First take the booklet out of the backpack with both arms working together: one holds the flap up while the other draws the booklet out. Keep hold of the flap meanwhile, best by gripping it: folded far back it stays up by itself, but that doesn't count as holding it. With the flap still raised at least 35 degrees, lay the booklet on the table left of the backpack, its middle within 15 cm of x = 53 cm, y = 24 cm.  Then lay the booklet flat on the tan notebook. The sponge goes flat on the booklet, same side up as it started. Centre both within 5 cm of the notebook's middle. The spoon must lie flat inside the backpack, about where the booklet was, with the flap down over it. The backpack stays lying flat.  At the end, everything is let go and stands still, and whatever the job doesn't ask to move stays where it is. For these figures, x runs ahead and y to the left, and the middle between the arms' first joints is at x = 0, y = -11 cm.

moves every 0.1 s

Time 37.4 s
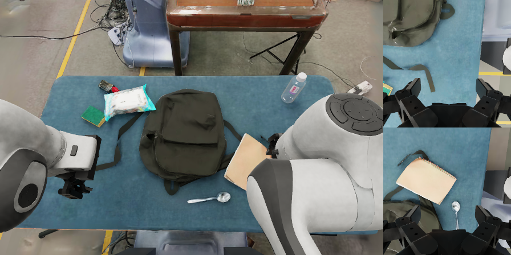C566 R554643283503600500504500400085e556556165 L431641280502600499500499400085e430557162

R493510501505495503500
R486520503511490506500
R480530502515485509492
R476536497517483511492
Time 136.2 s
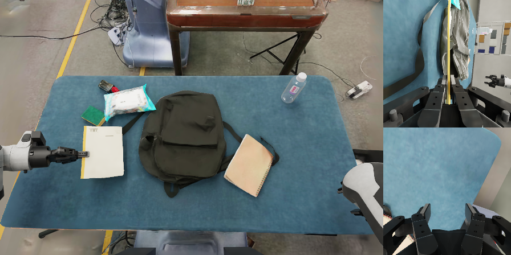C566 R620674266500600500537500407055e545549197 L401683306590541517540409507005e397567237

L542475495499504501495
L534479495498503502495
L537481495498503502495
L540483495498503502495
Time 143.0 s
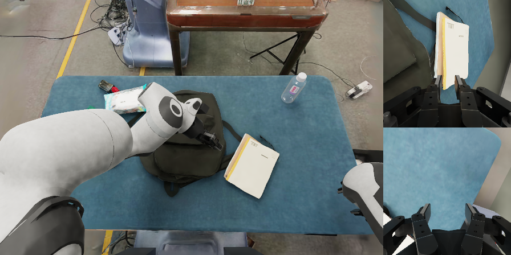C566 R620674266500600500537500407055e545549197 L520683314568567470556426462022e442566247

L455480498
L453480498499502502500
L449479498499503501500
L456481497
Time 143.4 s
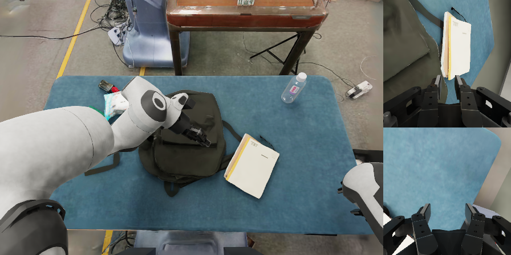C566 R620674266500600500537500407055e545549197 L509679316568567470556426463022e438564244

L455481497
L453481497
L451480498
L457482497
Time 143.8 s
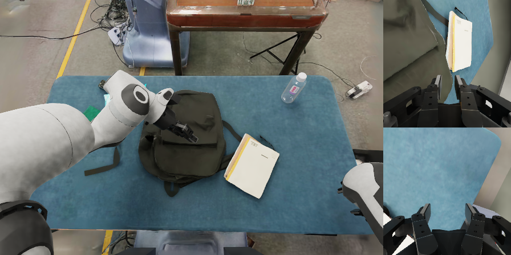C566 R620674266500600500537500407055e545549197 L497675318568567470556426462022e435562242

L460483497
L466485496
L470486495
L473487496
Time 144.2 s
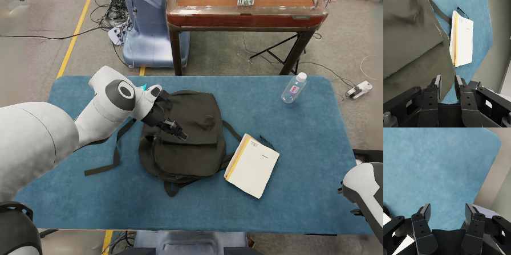C566 R620674266500600500537500407055e545549197 L490672319568567470556426462022e433561241

L475488496
L478489496
L480490496
L481490496
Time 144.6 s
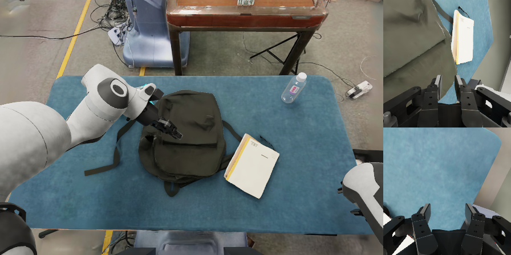C566 R620674266500600500537500407055e545549197 L485670319568567470556426462022e431560240

L482490497
L482490497
L484491497
L486492496
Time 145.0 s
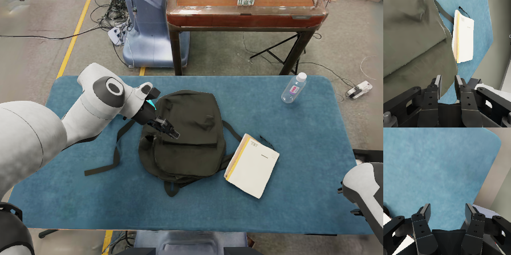C566 R620674266500600500537500407055e545549197 L483670320568567470556426462022e431560239

L488492496
L490493496
L490493496
L490493495
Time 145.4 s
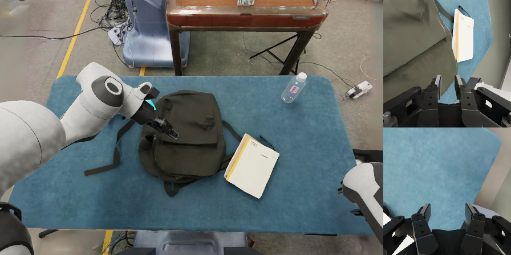C566 R620674266500600500537500407055e545549197 L482669319568567469556426462022e431560239

L491494497
L494495498
L498498499
hold
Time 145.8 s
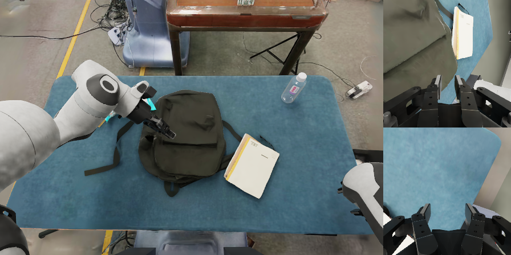C566 R620674266500600500537500407055e545549197 L480667319567567468556426461022e430559238

L502501499
L502501499
L501501500
L501502500
L501501500
L501501500
L501502500
L501501500
L501501500
L501501500
L501501500
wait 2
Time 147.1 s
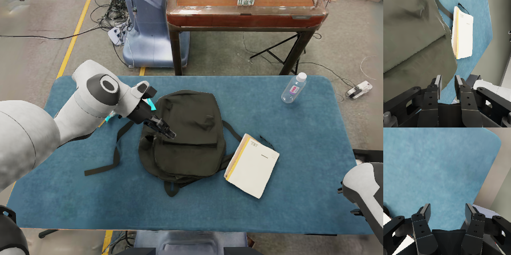C566 R620674266500600500537500407055e545549197 L480667318567567468556426462022e430559238

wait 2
L486502505504506502505
L472503510507512503505
L472502512508512502500
L464500517509514501505
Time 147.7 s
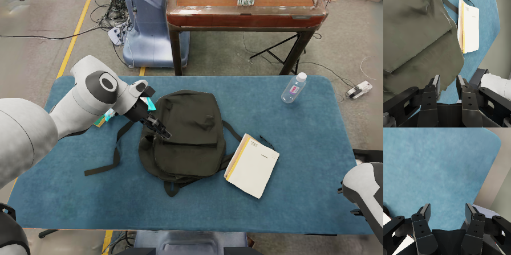C566 R620674266500600500537500407055e545549197 L474669320561572466556431454028e430560239

L459501518510517501505
L465501516509515500500
L463501517509516500505
L460501518510518500505
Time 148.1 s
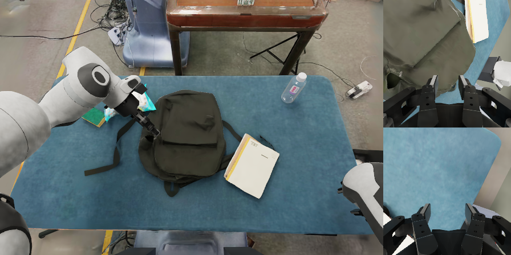C566 R620674266500600500537500407055e545549197 L463669323553577465551438440035e428561241

L467500515508516500500
L464500517509517500505
L460501518510519501505
L467500515508516500500
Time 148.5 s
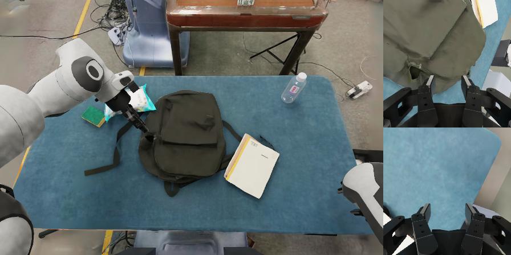C566 R620674266500600500537500407055e545549197 L453670327544582464543446428042e427563243

L463500516509517500505
L460501517510519500505
L466500514508516500500
L463501516508517500505
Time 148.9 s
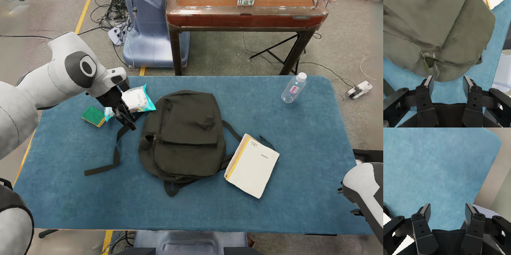C566 R620674266500600500537500407055e545549197 L443670331536587465532454418047e425564245

L459501517509518501505
L466501515508516501500
L463501516509517501505
L460502518510519501505
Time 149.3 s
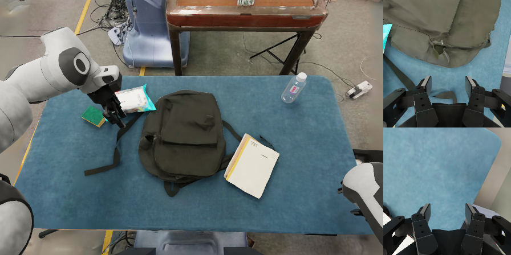C566 R620674266500600500537500407055e545549197 L433671334528590467520461410054e424565246

L466502517509516501500
L462503519510516501505
L459504521512518501505
L465504518510516501500
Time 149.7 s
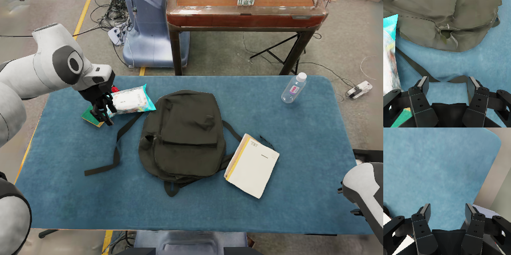C566 R620674266500600500537500407055e545549197 L424671338521593470509468406061e423565246

L462504519510517501505
L459505520511518502505
L465505518510515501500
L463509519510516502505
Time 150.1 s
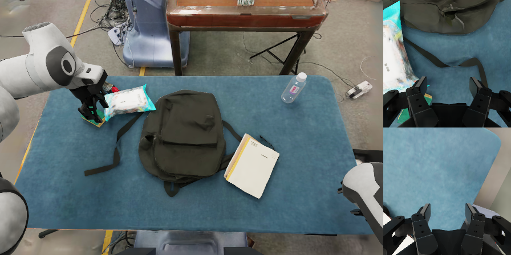C566 R620674266500600500537500407055e545549197 L412672342514596477494478403067e421566247

L460512521510517502505
L465512519509515502500
L464517521509515501500
L463521523509516502500
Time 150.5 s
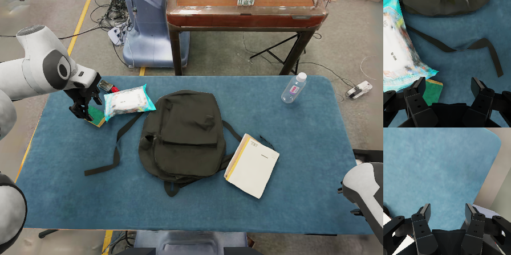C566 R620674266500600500537500407055e545549197 L403676347508598484481485403071e419567248

L464522523508515502500
L464526524508514502508
L464529525508514501508
L465529525508514501506
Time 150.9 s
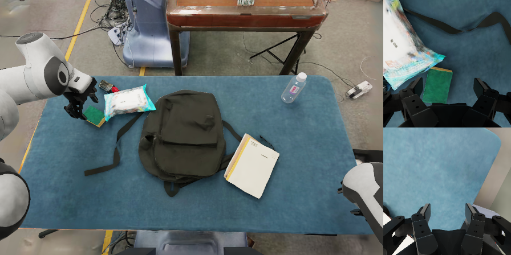C566 R620674266500600500537500407055e545549197 L394683352504599490469491405079e416571252

L472523520506511501500
L475520518505510501500
L478516517505509501500
L479513517505508501500
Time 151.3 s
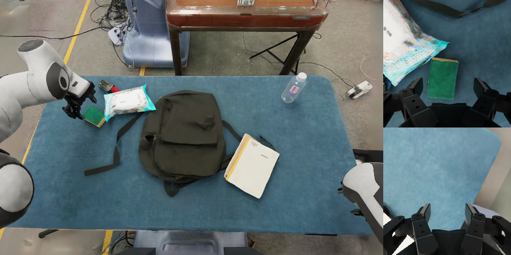C566 R620674266500600500537500407055e545549197 L388689356502600493462495408079e413575255

L480512516505507501500
L481511514504507501500
L483509512504506501500
L484508511504506500500
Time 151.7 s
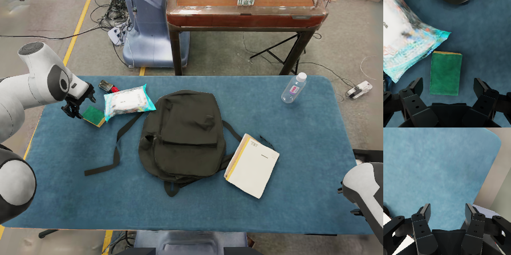C566 R620674266500600500537500407055e545549197 L385692358501600496458497409079e412577257

L485507510504505500500
L485507510503505500500
L485507510503505500500
L488506509503504500500
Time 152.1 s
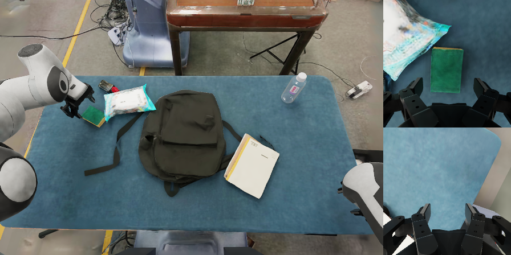C566 R620674266500600500537500407055e545549197 L383694359500600497456498410079e411578258

L490504508503503500500
L491502506502503500500
L492501505502503500500
L492500505502503500500
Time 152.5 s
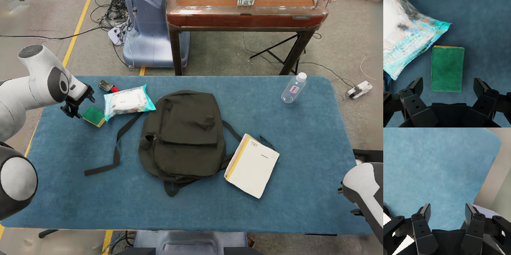C566 R620674266500600500537500407055e545549197 L382695360500600498455498411079e411579258

L492500505502503500500
L493501504
L495501503
L498501502
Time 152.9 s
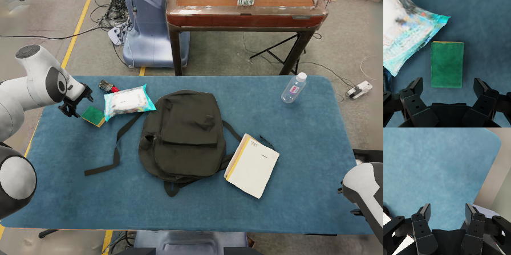C566 R620674266500600500537500407055e545549197 L380695361500600499453499412079e410579258

hold
L502500501
L503500500
L502500500
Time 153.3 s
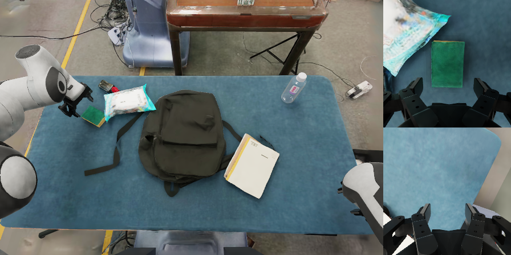C566 R620674266500600500537500407055e545549197 L380695361500600500453500412079e410580259

hold
hold
hold
L499514500500499500506
L498526501500500500506
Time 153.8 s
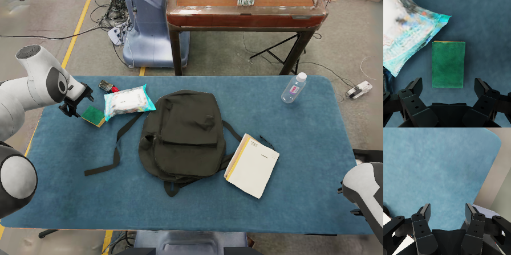C566 R620674266500600500537500407055e545549197 L380695361500600500453500412081e410580259

L498529501
L497531501
L497527501
L496522502
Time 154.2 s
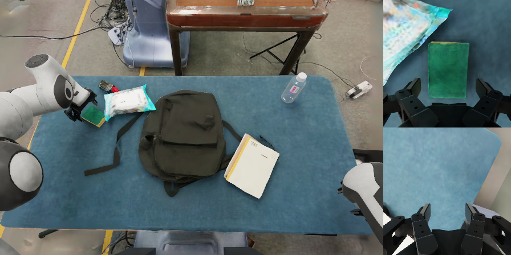C566 R620674266500600500537500407055e545549197 L380705361501600500453500412085e409584262

L496517502
L496510502
L496508502
L497507502
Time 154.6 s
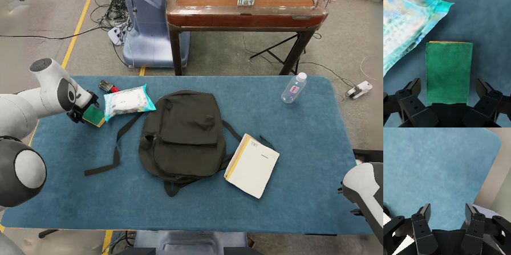C566 R620674266500600500537500407055e545549197 L380709361501600500453500412085e408586263

L497508502
L497509501
L497510501
L497509501
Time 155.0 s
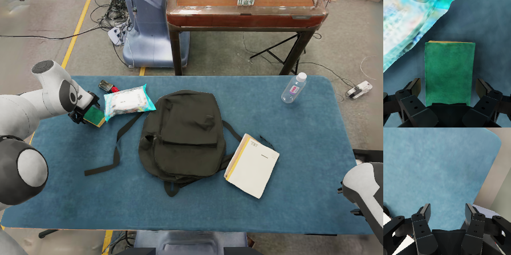C566 R620674266500600500537500407055e545549197 L380712361501600500453500412085e408588264

L497506501
L497503501
L497501501
L497500501
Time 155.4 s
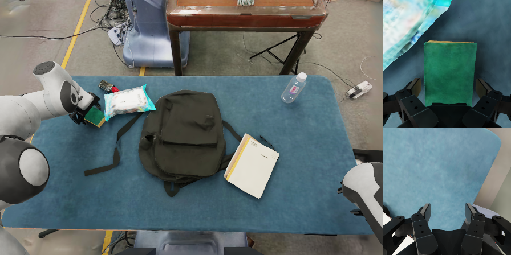C566 R620674266500600500537500407055e545549197 L380713362501600500453500412085e407589264

L497500500
L497500500
L498501499
hold
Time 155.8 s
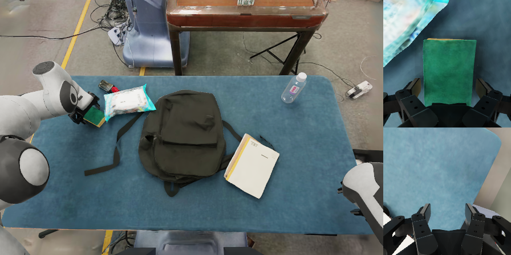C566 R620674266500600500537500407055e545549197 L379713362500600500453500412085e407589264

hold
hold
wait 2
L501499501500500500460
L501499500500500500460
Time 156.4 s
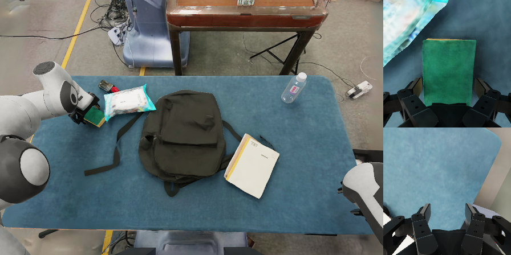C566 R620674266500600500537500407055e545549197 L379713362500600500453500412077e407589264

L500499500500500500460
L500500500500500500460
L500500500500500500460
L500500499500500500460
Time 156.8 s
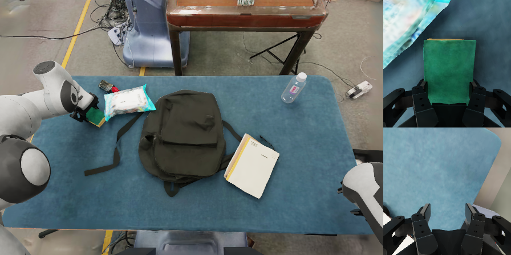C566 R620674266500600500537500407055e545549197 L380713362500600500452500412054e408589265

L500501498499500500460
L500501498499500500460
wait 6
L496487498
L491473498
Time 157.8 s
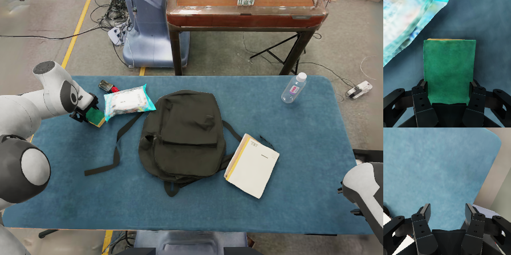C566 R620674266500600500537500407055e545549197 L379712362500600499452499412054e408588264

L493452493
L496432489
L507423484
L516422478
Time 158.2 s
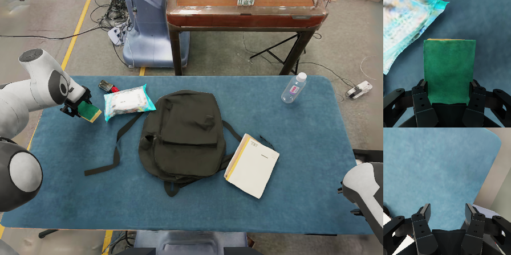C566 R620674266500600500537500407055e545549197 L377700362499600499453498412054e409583261

L530440472
L542457470
L546473471
L550483472
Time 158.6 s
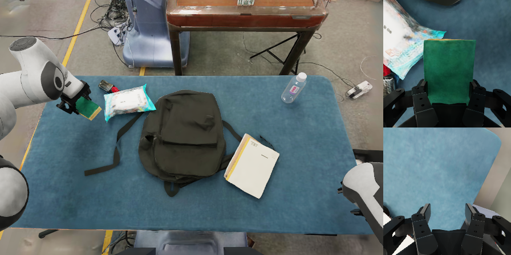C566 R620674266500600500537500407055e545549197 L386685357499600499450498413054e414572253

L550487473501497498490
L551488474501497499490
L539489479502497499490
L539488480503497499490
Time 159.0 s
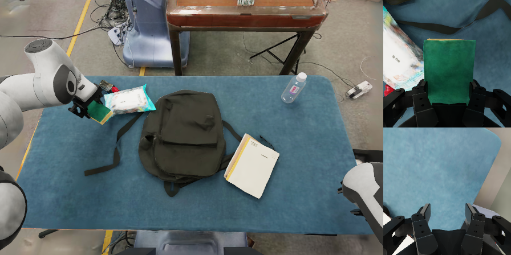C566 R620674266500600500537500407055e545549197 L399683351499600497450497414054e418567248

L540488481503496500490
L545487480503496500490
L538488483503496500490
L540488482504497500490
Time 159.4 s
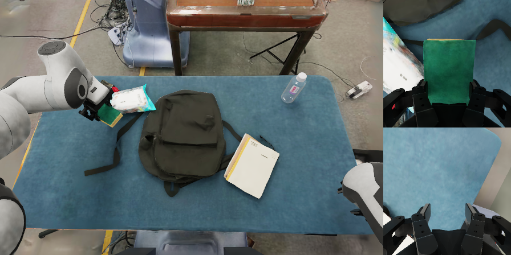C566 R620674266500600500537500407055e545549197 L411681348500600496450497413054e422564245

L541488482504497500490
L544488480503497500490
L536489482503497500490
L538489482503497500490
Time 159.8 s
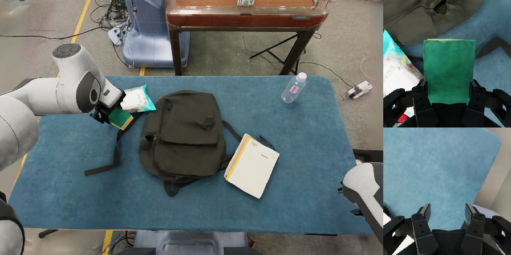C566 R620674266500600500537500407055e545549197 L421680344500600497450497413054e425561241

L539489482503497500490
L543489481503497500490
L536490483504497500490
L537489483504497500490
